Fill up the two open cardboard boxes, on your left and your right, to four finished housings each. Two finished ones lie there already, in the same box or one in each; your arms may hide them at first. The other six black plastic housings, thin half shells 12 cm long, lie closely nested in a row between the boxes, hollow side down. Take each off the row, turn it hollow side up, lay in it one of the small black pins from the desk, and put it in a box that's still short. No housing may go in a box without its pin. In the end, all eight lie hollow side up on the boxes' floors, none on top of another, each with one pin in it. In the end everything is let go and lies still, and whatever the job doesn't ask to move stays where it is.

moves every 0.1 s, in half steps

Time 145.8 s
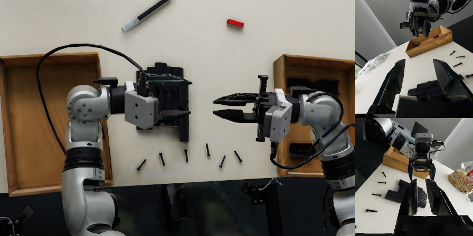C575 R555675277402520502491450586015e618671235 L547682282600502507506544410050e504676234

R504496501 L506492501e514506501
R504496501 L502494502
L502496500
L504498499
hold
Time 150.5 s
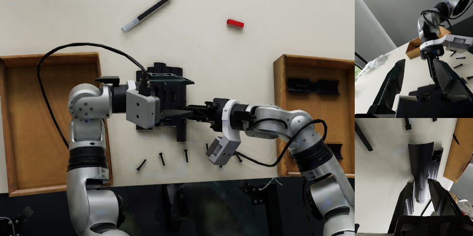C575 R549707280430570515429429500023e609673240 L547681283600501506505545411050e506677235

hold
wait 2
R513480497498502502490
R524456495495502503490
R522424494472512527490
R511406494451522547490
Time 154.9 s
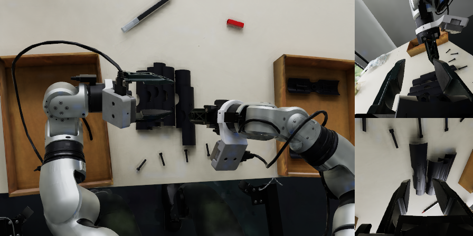C575 R555700277466593513406466498039e610662249 L538679282600501506505545411050e498669237

R497500503
R499500504
hold
hold
hold
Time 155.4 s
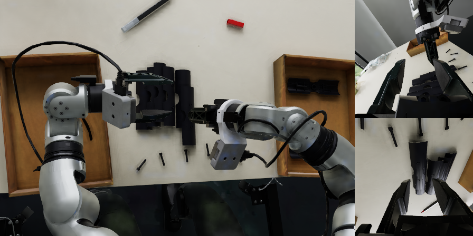C575 R555700277466593514406466498039e609662249 L538680282600501506505545411050e498669237

hold
R496516501
R491532502500500498500
R491542502
R493542503501500496500
R495534503
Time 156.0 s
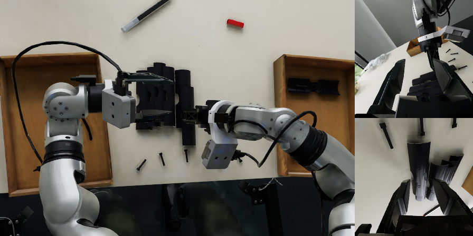C575 R553706278467593515406467497039e607664249 L538680282600501506505545411050e497669237

R497526503
R500520502
R500516500
R500514498500500500492
R501514496500500500492
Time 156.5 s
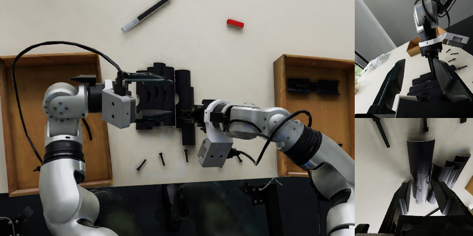C575 R552709279467593516406467497034e606665249 L538680282600501506505545411050e497669237

R501512494498500500493
R501512494
R502512492497500497484
R504512493497500497485
R504510493497500497489
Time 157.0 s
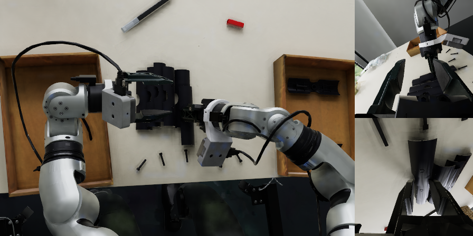C575 R552709279466593517406466497026e606665249 L538680282600501506505545411050e497669237

R504510493497500497489
R504510493497500497489
R506510493
R506510493
R504510493
R504510493
R506510493
R504510493
R504510493
R504510493
R504510493
R504510493
R506510493
R506510493
R504510493
R508486490
R513462488
R511438486483512521490
R504422493470524545490
R501416494453536565490
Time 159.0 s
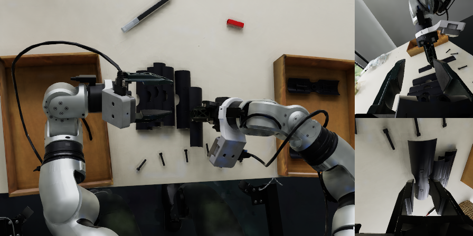C575 R555702278461591511409460506025e610664248 L538680282600501506505545411050e497669237

R497412497445540576490
R498410500439544583490 L506500499
R500408502435544582490 L510500500
R503406505433544582490 L525504497
R505408507432544579490 L537508498
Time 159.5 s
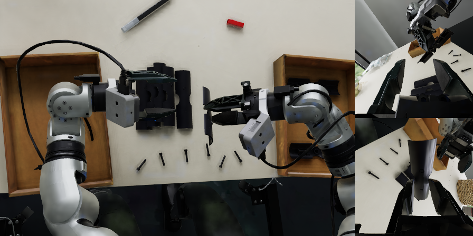C575 R555687276418558495450434556025e617666241 L539679283600500507506545411050e497669237

R507414508433542573490 L550510497500502502500e503496505
R507418508434538567490 L554512495e507498508
R505436505455526547490 L546510494
R505456505473516531490 L533508497
R503476503491506514490 L521506496
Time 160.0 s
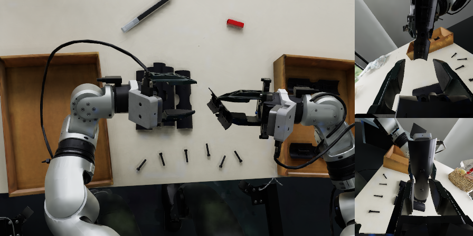C575 R556674278402518503494454588025e620670235 L549680283600501507506545411050e498669238

R504486501496502507490 L511504498
R502490500 L505502497
R502492500 L505502497
R502492500 L505502497
R502492500 L505502497
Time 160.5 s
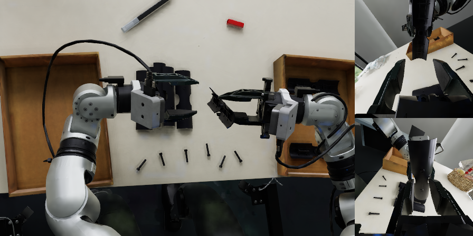C575 R556673278401516503496454589025e620670235 L549680283600501507505545411050e498669238

R502494500 L503502497
hold
hold
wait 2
L524500501501506504494
L549498502502512509494
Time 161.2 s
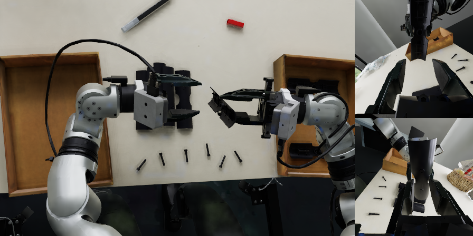C575 R556672278401516503496454589025e620670235 L552680283600502504503546411046e499669239

L545500502502510509500
L529502500499504506500
L514502501
L510498500
L503498503502500500479
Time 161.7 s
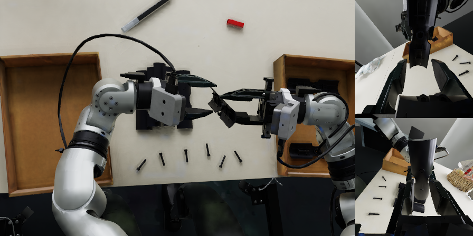C575 R556672278401516503496454589025e620670235 L557681283600505501499545411044e501668241

L502496500502502498479
L502496502502500498488
L500496502502500500492
L500496502500500500492
L500498500500500500492
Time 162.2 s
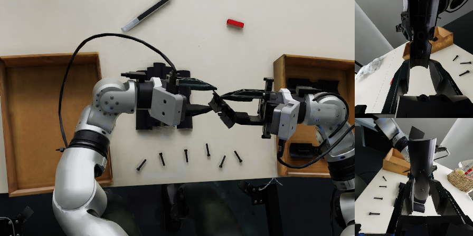C575 R556672278401516503495455589025e620670235 L557681283600505501498546411032e501668241

R500500500500502500514
R500500500500502500512
R518508494502494492507 L480502500498498510490
R537516488502488482500 L459504499495494521490
R542536476504472462500 L452512494486486546490
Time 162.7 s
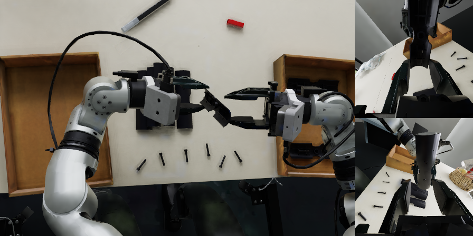C575 R560673276403523499488454588036e621668235 L552680283599514504497545411032e496664240

R536548465507460448500 L458522487479480567490
R530570457508450434493 L465532480474478582490
R531584453508446426493 L469532481473476588490
R533586452509444422493 L463536482470472592490
R535586452509444422500e488460538 L455540482469470594490
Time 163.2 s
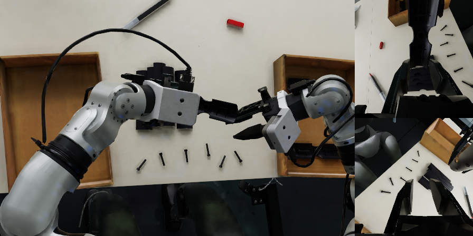C575 R566686268431566470437465569027e620661242 L545683280570570511491525404032e487645238

R535586452509444422494e484462537 L447542482471468594490
R538586449509444420495 L438540484473466596490
R531582453506456436500 L437534486476466589490
R523572462504468452500 L438528493480468582490
R515548479502484474500e489492512 L449520497485474558490
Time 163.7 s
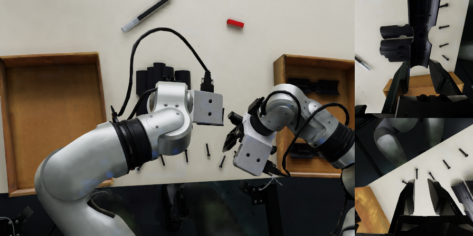C575 R570701259479589459409497541022e616657248 L537690276513599502499502400032e498636249

R508530490503494486500e498482510 L460512504493480540490
R505514495 L474506507498486520490
R502508492 L488502510502492509490
R502502498 L493498513503496503490
L497498512
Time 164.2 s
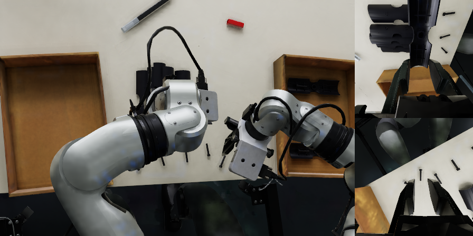C575 R571704258483590459408500539022e615655249 L533691275500600498506498400032e502635252

L497498512
L497496512506498501490
L500498510
L501498506
L501498504
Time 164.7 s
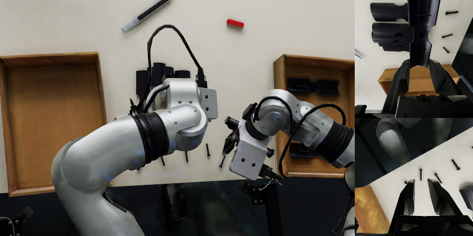C575 R571704258483590459408501539022e615655249 L533691277499600500506500400032e503635252

hold
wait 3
R495518493500504500495
R490536488500508500495
R490538488
R492528490e495496505
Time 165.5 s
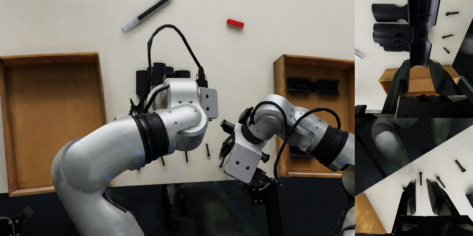C575 R570708256481589459410501543018e615657249 L533691277499600500506500400032e503635252

R495518495e496486509
R499516494
R500516492498500502495
R499512496498498502495
R499510496498498500485
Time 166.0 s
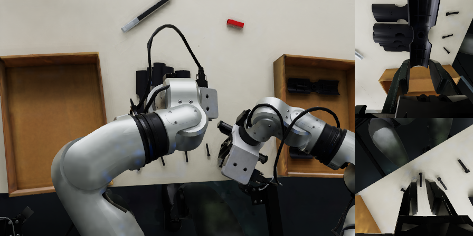C575 R570710256482590460409500542014e615656250 L533691277499600500506500400032e503635252

R499510496498500500487
R497510495
R497510495
R497510495
R497510495
R496482501497510503499
R492456508496518507499
